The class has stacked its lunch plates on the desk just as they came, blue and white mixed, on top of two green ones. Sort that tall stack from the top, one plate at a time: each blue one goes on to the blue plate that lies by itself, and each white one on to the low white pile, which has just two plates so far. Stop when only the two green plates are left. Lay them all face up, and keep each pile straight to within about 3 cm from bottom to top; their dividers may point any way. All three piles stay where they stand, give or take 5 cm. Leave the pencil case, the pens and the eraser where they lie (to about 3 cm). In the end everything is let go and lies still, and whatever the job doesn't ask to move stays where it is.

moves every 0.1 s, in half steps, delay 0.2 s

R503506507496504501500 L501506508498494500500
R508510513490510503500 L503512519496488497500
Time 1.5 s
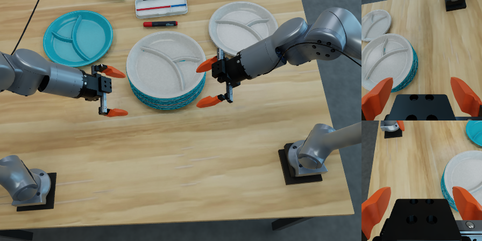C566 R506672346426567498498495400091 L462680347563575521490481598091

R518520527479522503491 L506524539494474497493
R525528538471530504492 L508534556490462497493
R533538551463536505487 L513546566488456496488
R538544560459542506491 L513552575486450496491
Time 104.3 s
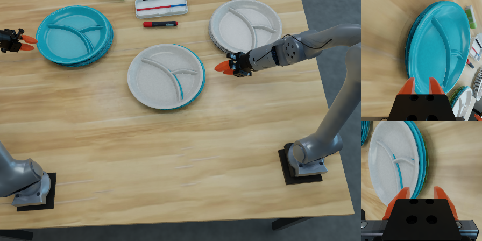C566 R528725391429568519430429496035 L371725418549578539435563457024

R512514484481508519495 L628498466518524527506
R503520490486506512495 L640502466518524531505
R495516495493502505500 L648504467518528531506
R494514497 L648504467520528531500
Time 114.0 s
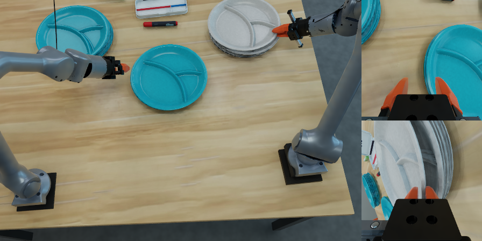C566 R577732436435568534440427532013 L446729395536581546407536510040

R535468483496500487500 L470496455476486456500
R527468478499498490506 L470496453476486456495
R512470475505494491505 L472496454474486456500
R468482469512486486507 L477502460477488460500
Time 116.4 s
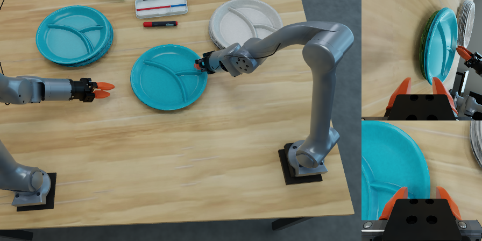C566 R512738407468581549409487461041 L439730377576558531447582477033

R479500493
R473502488
R468504485
R466508485
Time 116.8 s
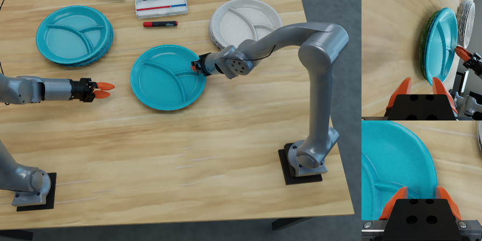C566 R508738406468581549409487462041 L439730377576558531447582477033

R468510485
R472510486
R471508488
R475504490
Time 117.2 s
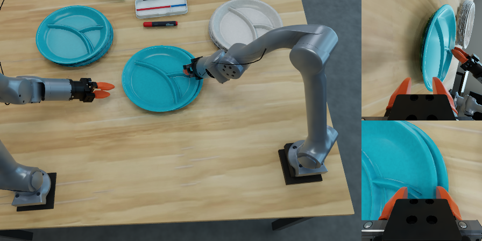C566 R502739403468581549409487462041 L439730377576558531447582477033

R479502491
R494488497
R504476501
R521464511
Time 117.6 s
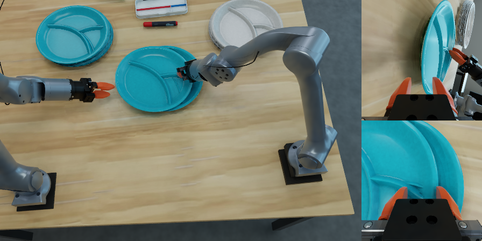C566 R498739401468581549409488461041 L439730377576558531447582477033

R534464517
R561472527
R578482534
R576490535
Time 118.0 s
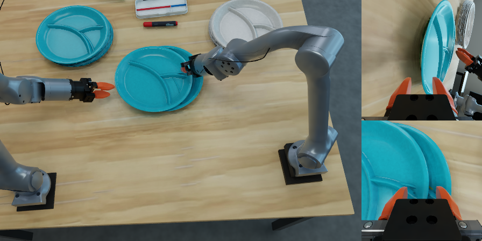C566 R504733404467581549409488460041 L439730377576558531447582477033

R566494530
R538496516
R513498508
R502498502
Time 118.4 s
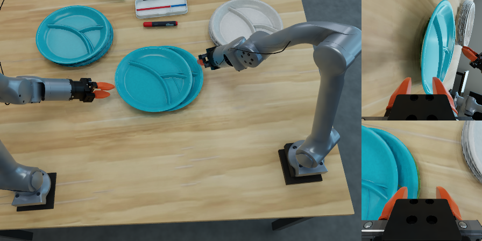C566 R517732409468581549409487461041 L439730377576558531447582477033

hold
L508506511
L517512523504500503500
L525518520504500503491
L531522513500500502491
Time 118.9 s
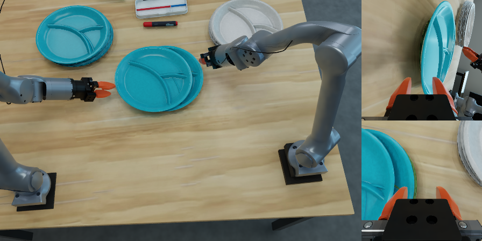C566 R517732409468581549409487461041 L441732380575558532446581478033

L523520505498502500483
L520514505500502500487
L512508504500500500481
L506504501500500500487
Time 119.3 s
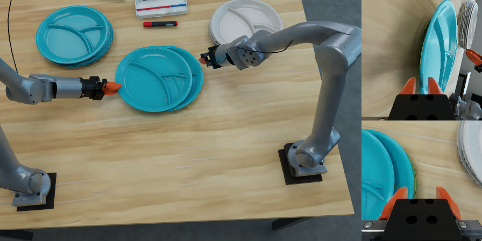C566 R517731409468581549409487461041 L446735382575558532446581478013

hold
hold
hold
hold
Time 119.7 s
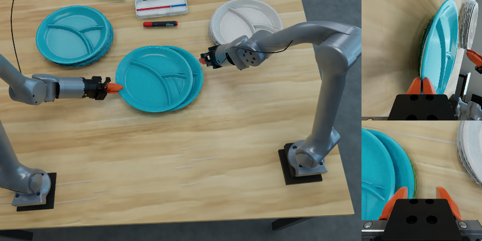C566 R517731409468581549409488461041 L447736382575558532446581478003

L498496500
L498492500
L492480499501500496498
L486470500503500494498
L466464513503496494498
L450462525503494494498
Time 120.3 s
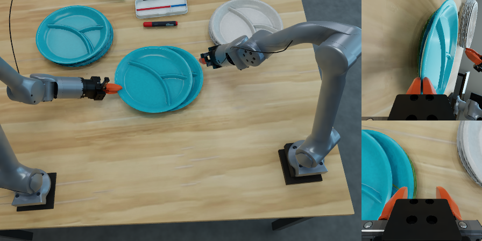C566 R517731409468581549409488461041 L445733381576557531447582478003

L425466544505492497498
L411470556504490499498
L399474566502486498498
L395476570502488500498
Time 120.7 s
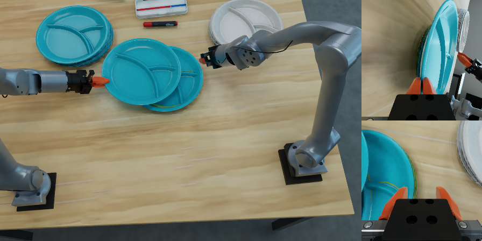C566 R517731409468581549409488461041 L432727387576555534450583477003

L393484571502488500498
L391486571502486500498
L391494567500486500498
L393496567500488500498
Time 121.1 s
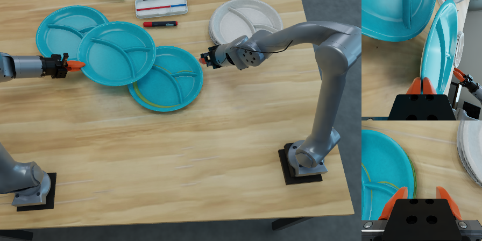C566 R517731409468581549409488461041 L411724401573556540451583473003

L393498567500488500498
L391498567502488500498
L398502560502490500498
L407506555500490500498
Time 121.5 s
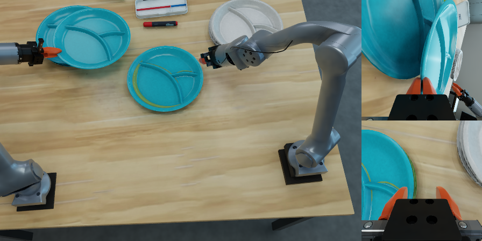C566 R517731409468581549409488461041 L389724414569556546453583469003

L433514545500492500498
L453522534
L481528519
L496526514
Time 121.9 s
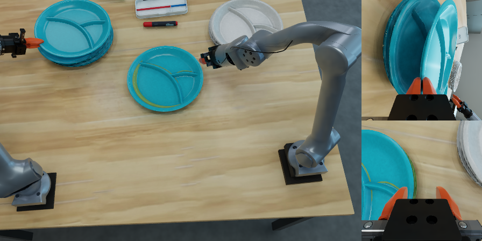C566 R517731409468581549409488461041 L376727423567556549455583467003

L509516509
L511508508
L509502507
L505500505
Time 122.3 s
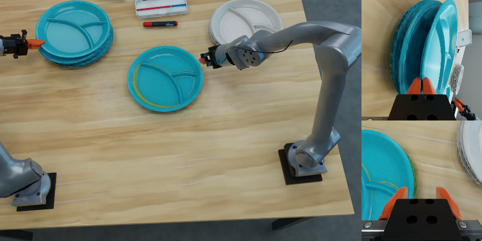C566 R517731409468581549409488461041 L376731425567556549455583467003

L504500503
hold
hold
hold
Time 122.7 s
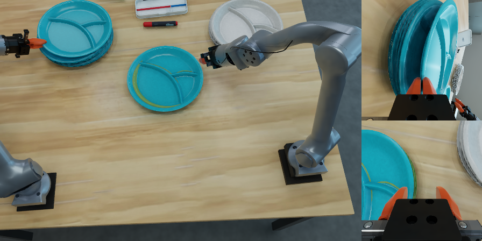C566 R517731409468581549409488461041 L377731426567556549455583467003

R480510495 L500498500497498504514
R461522488500502500500 L500498500495498507505
R462536486 L498492498492500513505
R471540488 L494490497487500518500
R485536490 L487482494487500522508
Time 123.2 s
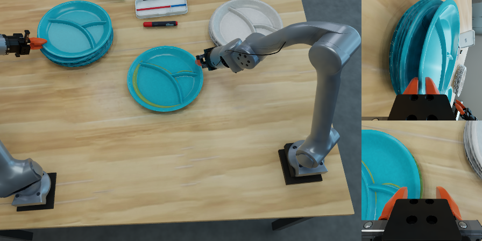C566 R511735408468580550408487462041 L376731425563562547451579463008

R491526493 L480480487487500522506
R491516493 L471472480490500517507
R489510492 L465466475492500511505
R483506491 L481468465497500506506
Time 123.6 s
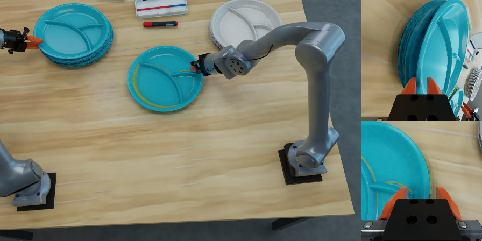C566 R509739407468581550408487462041 L373728422554574540440567456018

R479506491 L502474458502502500500
R476510486 L547488442503506494500
R472512486 L578498435503508492500
R472510486 L610504427505512491500
